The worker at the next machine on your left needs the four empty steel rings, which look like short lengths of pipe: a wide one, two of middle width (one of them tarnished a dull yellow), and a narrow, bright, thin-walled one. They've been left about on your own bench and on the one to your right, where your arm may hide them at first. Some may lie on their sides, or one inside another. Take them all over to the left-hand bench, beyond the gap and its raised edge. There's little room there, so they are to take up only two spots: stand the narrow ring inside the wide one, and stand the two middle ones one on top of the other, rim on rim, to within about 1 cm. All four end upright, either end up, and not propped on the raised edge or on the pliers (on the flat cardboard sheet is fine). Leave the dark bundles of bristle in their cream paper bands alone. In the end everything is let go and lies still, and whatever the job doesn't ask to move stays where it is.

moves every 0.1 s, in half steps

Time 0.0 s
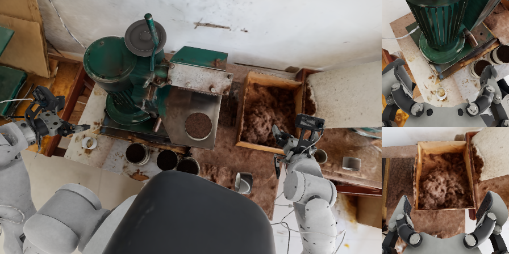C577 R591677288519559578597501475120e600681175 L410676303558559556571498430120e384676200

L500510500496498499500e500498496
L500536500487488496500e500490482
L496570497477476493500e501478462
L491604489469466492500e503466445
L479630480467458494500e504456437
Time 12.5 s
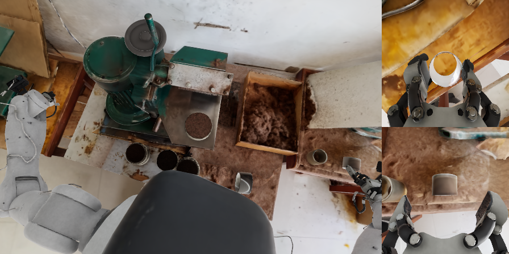C577 R681723255521565573596500472120e604672162 L338732338464582544577500564055e374671233

hold
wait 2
R501510508500500500483 L498506502
R502518516500500500483 L494512503
R501524522500500502488 L494516501
R503522522 L494516501498498498490
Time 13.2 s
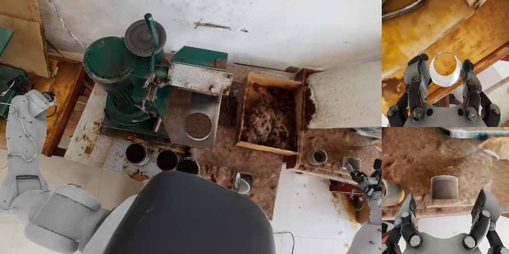C577 R681727257521565573596500472103e604673166 L337734339463582544577500564055e375671234

R502514516 L496512500
R500516512 L498512502
R500524512 L498514502
R500530512 L496520500
R500528512 L496522499
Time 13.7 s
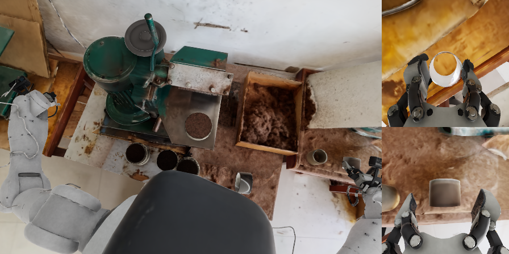C577 R682732260521565573596500472103e604675171 L336738339464582544577500564055e376672236

R499522510 L498518498
R499524508 L500518500
R499528506 L500520500500500498490
R499520504 L500516498
R498514502 L500510498
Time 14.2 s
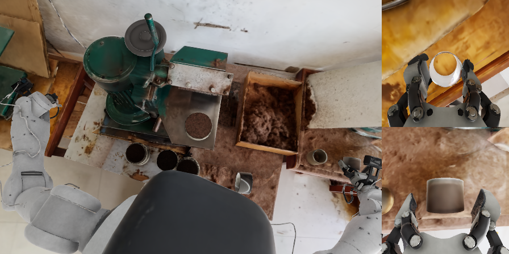C577 R682738261521565573596501472103e604676175 L335741339464583543577499564055e377673237

R500510502 L502508500
R498510500498500500460 L502506500498500500531
R498504502500500500460 L502504500498500500531
R498500502500500500460 L500502500500500500524
R498500502500500500479 L500502498500500500507
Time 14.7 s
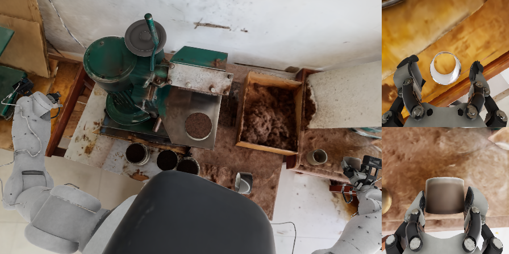C577 R682739262521565573596500472070e603676175 L336742340464583543577500564085e377673238

R498500500500500500481
R498500500500500500481
R498500500500500502481
hold
R500488500 L500488500
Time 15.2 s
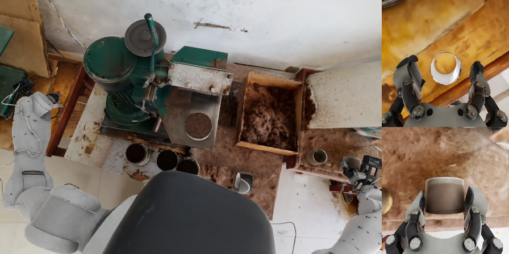C577 R682739262520565573596501472070e604676175 L336742339464583543577500564086e377673237

R500476500 L500474500
R504468501 L502468498500500500530
R506464499 L503468496502500500530
R504466500 L505470493502500500520
R504474500 L505478493500500500505
